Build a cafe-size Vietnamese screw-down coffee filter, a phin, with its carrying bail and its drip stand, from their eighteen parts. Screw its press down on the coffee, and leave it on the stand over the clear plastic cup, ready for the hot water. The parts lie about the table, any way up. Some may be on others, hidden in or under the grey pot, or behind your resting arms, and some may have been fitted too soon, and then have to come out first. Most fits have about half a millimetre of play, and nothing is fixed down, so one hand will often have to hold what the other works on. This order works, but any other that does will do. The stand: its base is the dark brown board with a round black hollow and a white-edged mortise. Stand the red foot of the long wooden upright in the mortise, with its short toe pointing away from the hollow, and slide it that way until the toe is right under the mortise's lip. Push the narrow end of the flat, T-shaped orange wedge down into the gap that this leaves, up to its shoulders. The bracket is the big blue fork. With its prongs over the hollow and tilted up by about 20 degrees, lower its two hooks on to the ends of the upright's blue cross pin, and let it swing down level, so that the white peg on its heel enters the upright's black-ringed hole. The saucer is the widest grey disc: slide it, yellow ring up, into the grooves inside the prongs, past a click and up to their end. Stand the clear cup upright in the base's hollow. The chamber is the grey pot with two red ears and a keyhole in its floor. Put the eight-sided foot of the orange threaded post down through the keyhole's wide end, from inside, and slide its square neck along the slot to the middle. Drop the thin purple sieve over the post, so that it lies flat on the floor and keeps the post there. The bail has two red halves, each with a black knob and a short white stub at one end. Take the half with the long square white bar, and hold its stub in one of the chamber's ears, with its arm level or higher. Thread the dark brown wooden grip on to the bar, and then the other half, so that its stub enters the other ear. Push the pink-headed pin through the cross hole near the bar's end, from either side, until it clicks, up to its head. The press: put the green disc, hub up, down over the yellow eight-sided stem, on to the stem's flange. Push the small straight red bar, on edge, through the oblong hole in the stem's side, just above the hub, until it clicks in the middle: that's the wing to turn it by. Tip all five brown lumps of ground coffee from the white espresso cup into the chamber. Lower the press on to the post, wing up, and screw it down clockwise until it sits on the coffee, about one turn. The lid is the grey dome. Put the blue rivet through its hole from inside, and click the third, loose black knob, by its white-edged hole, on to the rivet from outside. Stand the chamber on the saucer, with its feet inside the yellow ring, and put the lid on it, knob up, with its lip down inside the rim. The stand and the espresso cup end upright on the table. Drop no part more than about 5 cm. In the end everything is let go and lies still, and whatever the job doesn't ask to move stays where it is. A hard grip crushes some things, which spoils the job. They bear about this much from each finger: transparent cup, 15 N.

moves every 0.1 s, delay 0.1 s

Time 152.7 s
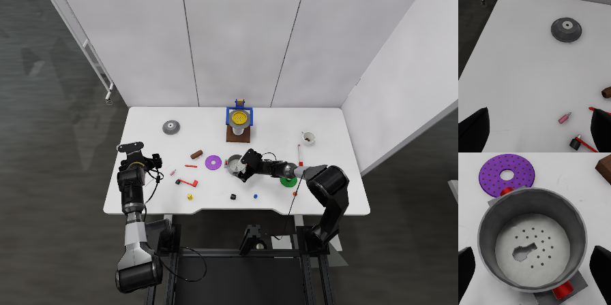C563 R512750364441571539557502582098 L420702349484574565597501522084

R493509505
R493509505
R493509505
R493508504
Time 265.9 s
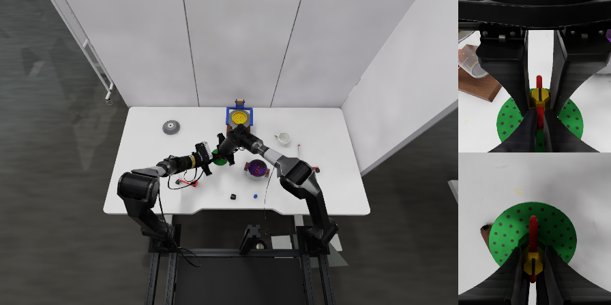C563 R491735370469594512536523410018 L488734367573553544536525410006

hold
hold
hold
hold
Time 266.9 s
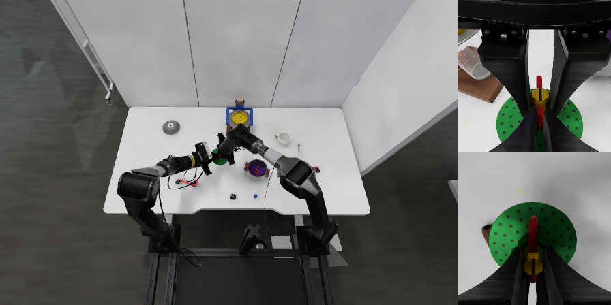C563 R491735370469594512536524410018 L488733367573552544536524410006

L498500496
L498500496
L498500497
L499500498
hold
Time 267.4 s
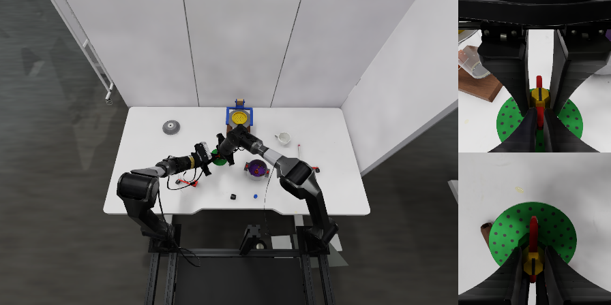C563 R490735370469594512537524410018 L488733367573552544536525410006

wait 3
L498501499
L495501499
L496501498
L498501499
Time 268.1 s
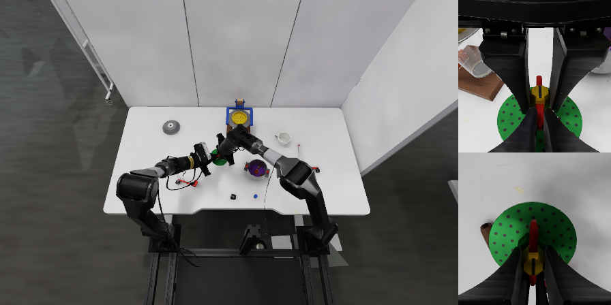C563 R490735370469594512537523410018 L487733366573552544536525410006

L499502499
hold
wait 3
L500501500499500500514
L500501500499500499514
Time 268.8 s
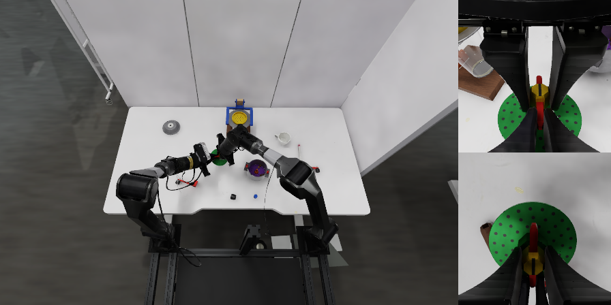C563 R491735370469594512537523410018 L487733366574552543536525410011

L499501500499500500508
hold
R498499499 L500502500
R498499499
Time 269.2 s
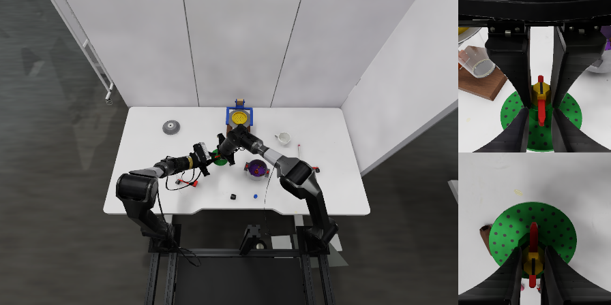C563 R491735370470595512536523410018 L486733366574552543536525410018

R498499499
hold
hold
hold
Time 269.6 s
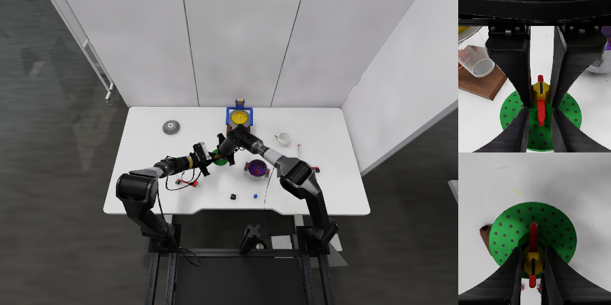C563 R491735370470595512536523410018 L486733366574552543536524410018

R500500500 L491494495
L482488489
R505493501505489498490 L467479503504490502500
R509487501510479497490 L457474519508482503500
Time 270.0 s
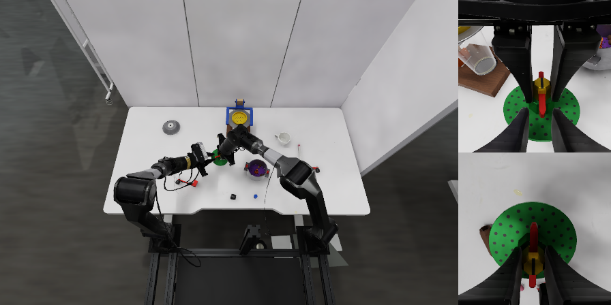C563 R491735370470595512538523411018 L482730365572552545538526411018

R514482501515465494490 L447470532511473505500
R519481501518456492490 L438469539511467506500
R522485501520450490490 L431466536510464506500
R524489501520448488490 L427464532510463506500
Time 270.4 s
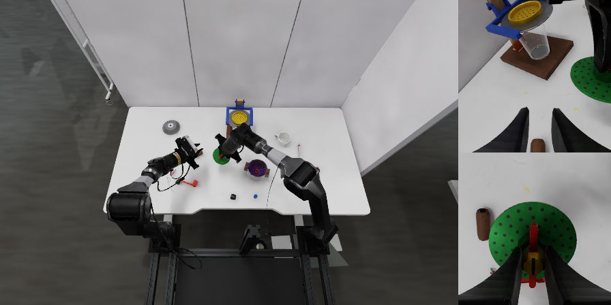C563 R495730370469594514574533441018 L465721376551550571561538430018

R524493500519447487490 L424462522508462504500
R524496499518447486490 L421463514506461503500
R523498498516446486490 L420465500502459500500
R523499498515446486490 L419468490500459498500
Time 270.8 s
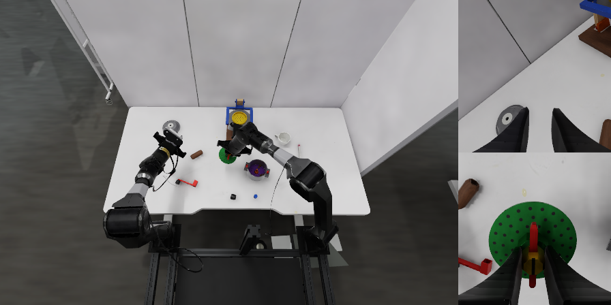C563 R501729369473595514596527499018 L441710383515545588582545463018

R524500497514446486490 L423474473496458493500
R524501496514446487490 L428479460493458489500
R524501496512446487490 L447489445488461481500
R524502496511445487490 L466497435485466475500
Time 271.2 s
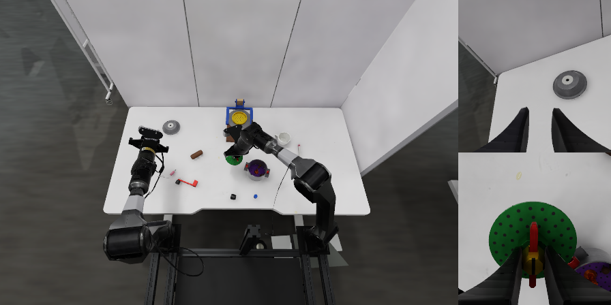C563 R508730367478597512581512558018 L417702373477551583593536503018

R525503496510445487490 L489503440486476474500
R525504495509445487490 L505504450488485476500
R525504494508445487490 L518503460490493479500
R525504493507444487490 L524502466492497480500
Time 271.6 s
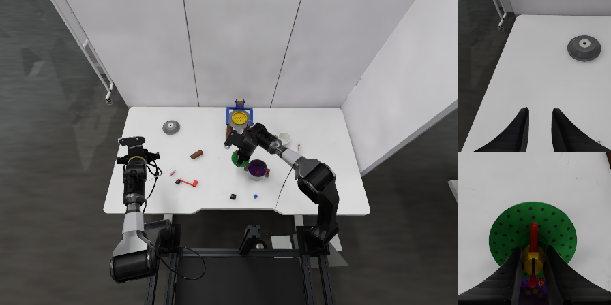C563 R516731365484598508533497595018 L415703355476570568597511523018

R526504493506444488490 L518500478495500487500
R527504493505444488490 L511499489498501493500
R528505493504444488490 L504497497
R527506492503444488490 L501496499
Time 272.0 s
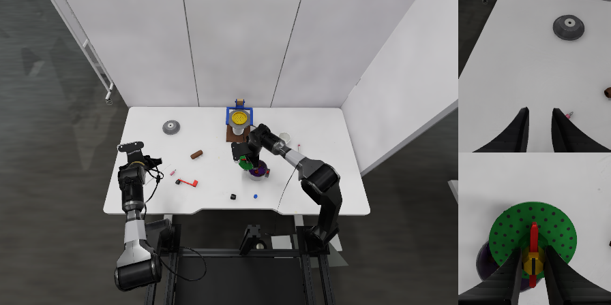C563 R523733362491599506470492595018 L420704349484575564597501523018

R526507492502447489490 L501496500
R525507493500450490490 L501496500
R521509494500459492490 L500497500
R518511495499467493490 L500498500
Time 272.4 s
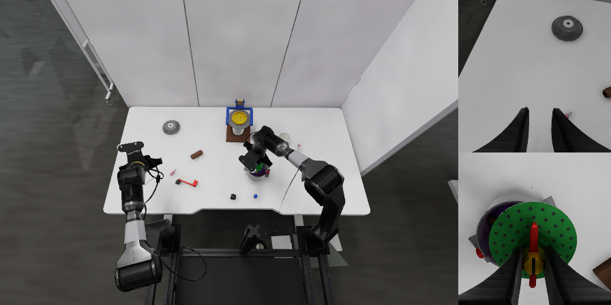C563 R530735360497600503423496563018 L420703350484575564597501522018

R512515497499480496490
R507518500500490498490
R503513502501497499490
R502509502
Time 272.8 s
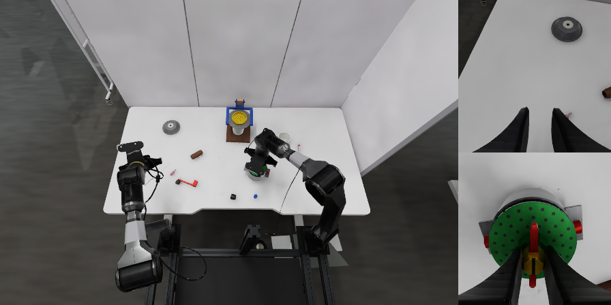C563 R533739359500600502413499549018 L420703350484575565597501522018

R502506501
R502505500
R502505499
R502505500
R502504500
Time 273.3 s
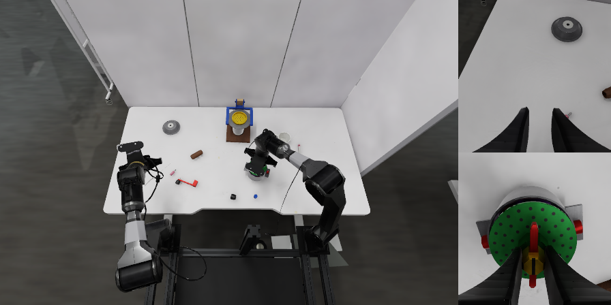C563 R533740359500600502413499549018 L420703350484575565597501522018

R501503500
hold
hold
hold
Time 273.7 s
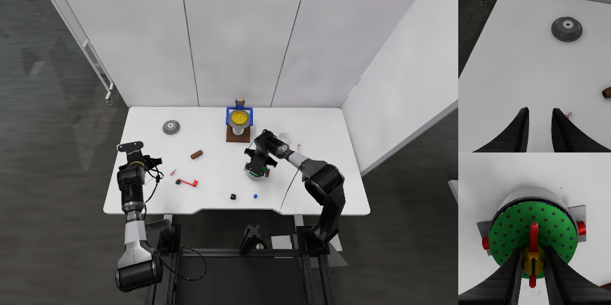C563 R534741359501600502413500549018 L420703349484575565597501522018

hold
R500501500498500501490
R500502501
R500503501
R498502501
R497503500
R497505500
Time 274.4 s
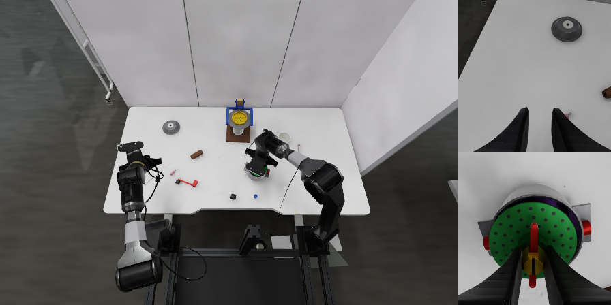C563 R535742359502600501413501550018 L420703349484575565597501522018

R498507499
R498509499
R499511498
R499511498
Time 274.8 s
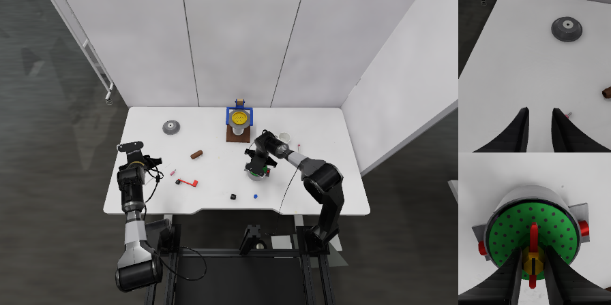C563 R534743360501600502413500550018 L420703349484575565597501522018

R500500500500500500490
R500500500
R500496500
R499496501
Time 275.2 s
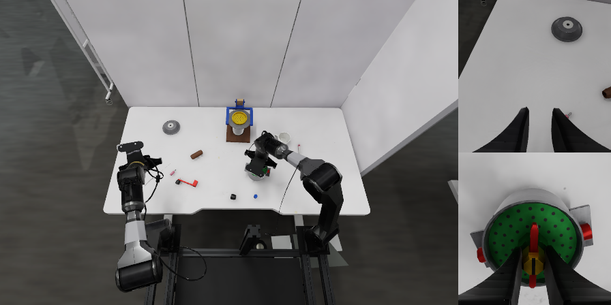C563 R534745359501600501413500550018 L420703349484575565597501522018

R499496501
R499496501
R499496501
R499496501
R499499501
R499503501
R499506501500500502490
R498508501
R499509500
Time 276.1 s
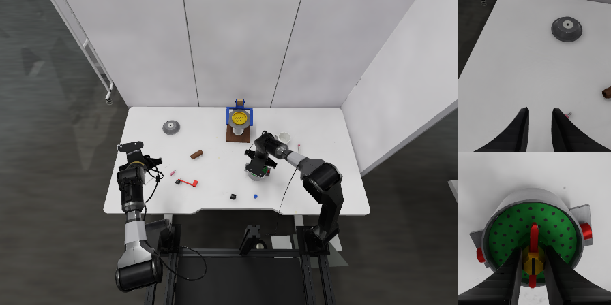C563 R534745360500600502413500550018 L420703349484575565597501522018

R499507500
R499506499
R499503499
R499501499
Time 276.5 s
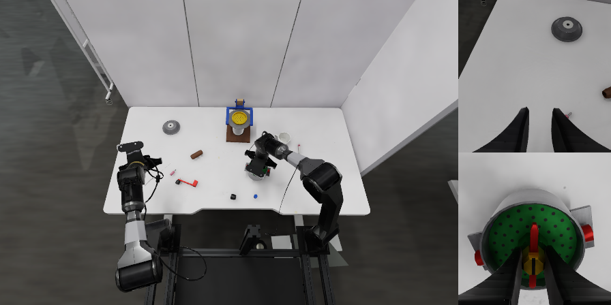C563 R534746360500600502413499550018 L420703349484575565597501522018

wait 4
R499503500499500501490
R500506500
R500506500
R500505500
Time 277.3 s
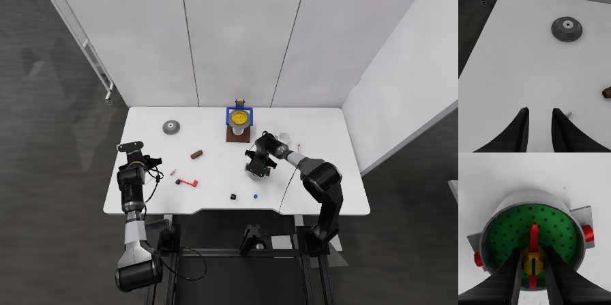C563 R534747360499600501413499550018 L420703349484575565597501522018

R500502500
R500499500
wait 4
R499499500499523501490
R499500501499546502490
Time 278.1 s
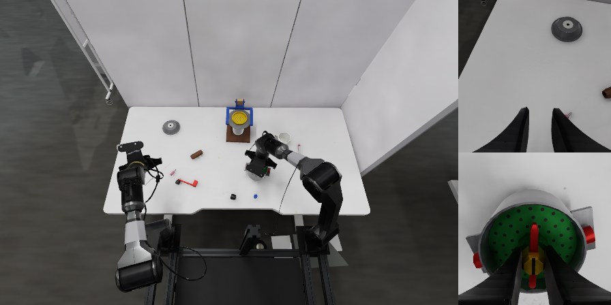C563 R534747360499600501415499552018 L420703349484575565597501522018

R499500501498565502490
R500501501498571502490
R500501500498573501490
R500501500498573501490
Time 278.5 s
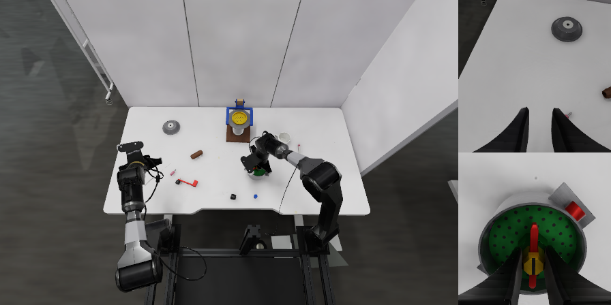C563 R534747360498600501472498596018 L420703349484575565597501522018

R500502499498573501490
R500502499498573501490
R500502499498573501490
R501502499497573501490
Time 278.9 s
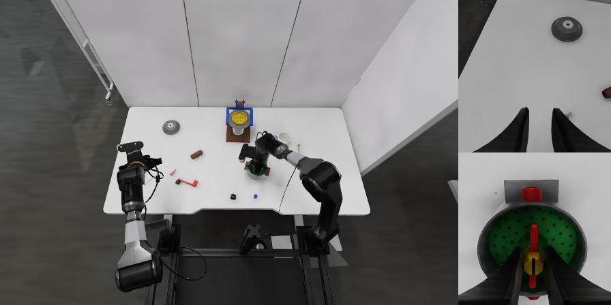C563 R533747361498600502551499586018 L420703349484575565597501522018

R500502499497572501490
R500503498497572501490
R500503498497573501490
R500503498497573501490
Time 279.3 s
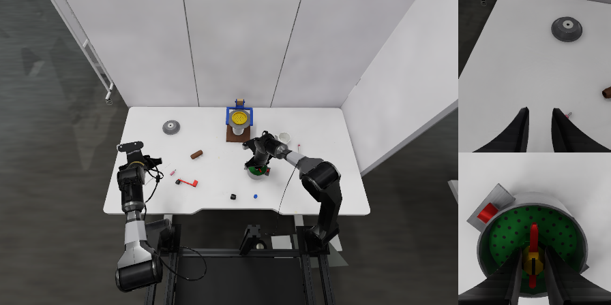C563 R533748361498600502597501523018 L420703349484575565597501522018

R500503498497573501490
R500503498497573501490
R500503499497573501490
R500503499497573501490
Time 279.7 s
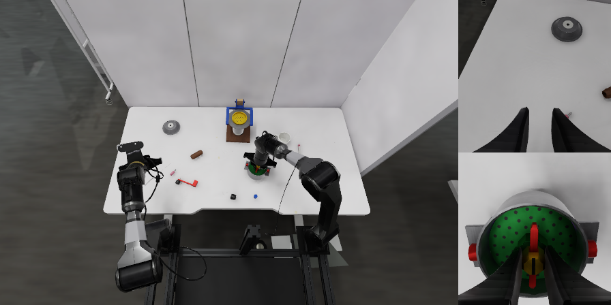C563 R533748361499600501584502446018 L420703349484575565597501522018

R500503499497573501490
R501503499497573501490
R500503499498550501490
R500503499499527500490
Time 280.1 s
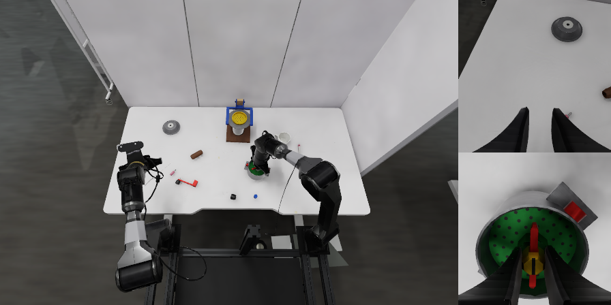C563 R534748361499600501522501403018 L420703349484575565597501522018

R500503499499509499490
R501504499
R500500500500500500490
hold
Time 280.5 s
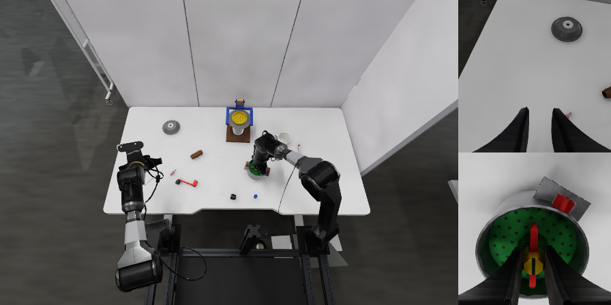C563 R534748361499600501516501401018 L420703349484575565597501522018

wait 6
R500501499500500500514
R500500499500500500514
R501500500500500500512
R501501499
hold
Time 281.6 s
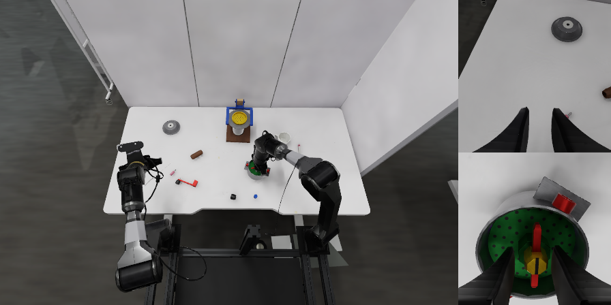C563 R534748361499600501516501401031 L420703349484575565597501522018

hold
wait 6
R500491500499501499500
R499483499498501498500
R499484500
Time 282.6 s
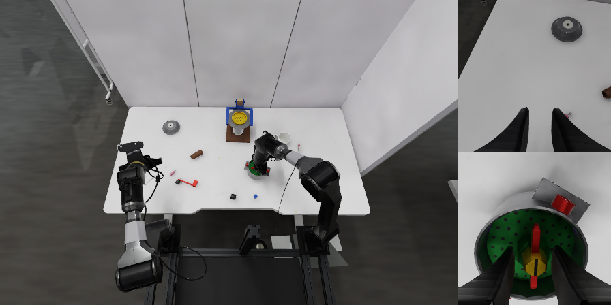C563 R534748361499600500516500401031 L420703349484575565597501522018

R499489499
R500494499500478499500
R499495500500456499500
R499495500501438499500
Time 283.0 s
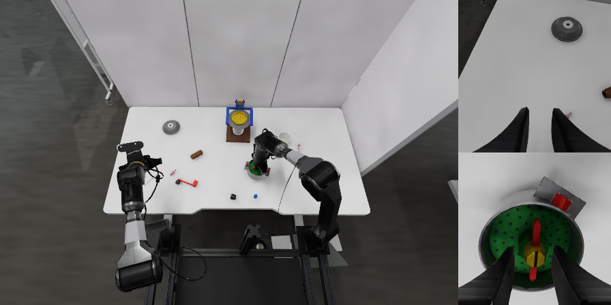C563 R534746361500600499532499405031 L420703349484575565597501522018

R499495500501431499500
R499496501501430499500
R500496501501429498500
R500496501502429498500
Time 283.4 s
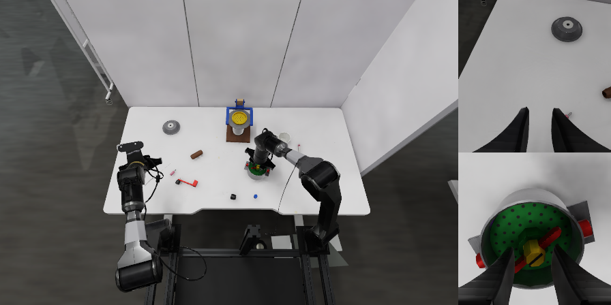C563 R533746361499600498588500453031 L420703349484575565597501522018

R500496501502428498500
R499496501502428498500
R499496501502428498500
R500496501502428498500
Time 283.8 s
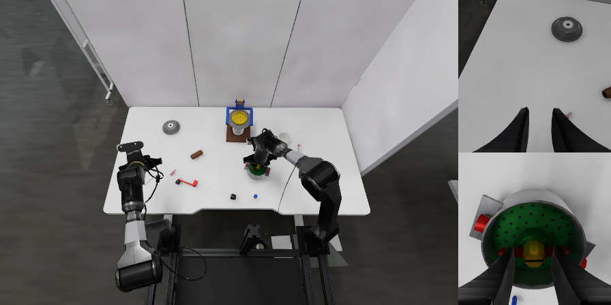C563 R533746361499600499596501529031 L420703349484575565597501522018

R500496501502428498500
R500496501502428498500
R499496501503428498500
R500496501503428499500
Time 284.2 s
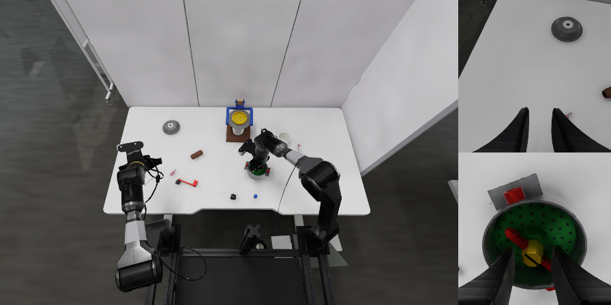C563 R533746360500600498547502588031 L420703349484575565597501522018

R500497501503429499500
R500503502502451499500
R500509503502474499500
R500508503502491499500
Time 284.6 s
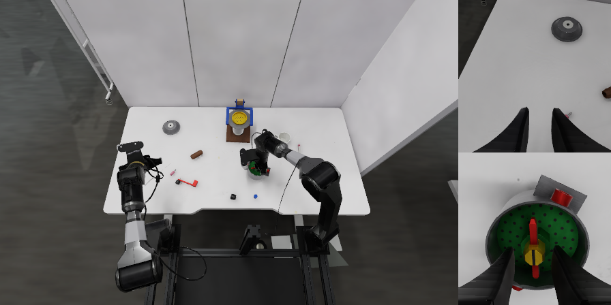C563 R534746360500600499489501599031 L420703349484575565597501522018

R500506502501497499500
R500504501
R501503501
R501503501
